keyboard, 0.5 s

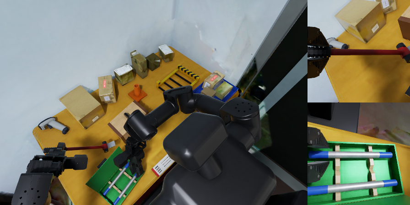R -94 970 202, -1 90 -43, -78 26 57, 28. L -420 759 259, -36 74 56, -15 55 -82, 22. Camera 1002, 0 83 56, 100 0 0

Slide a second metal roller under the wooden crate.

R> d1 f1 x28 L> x22
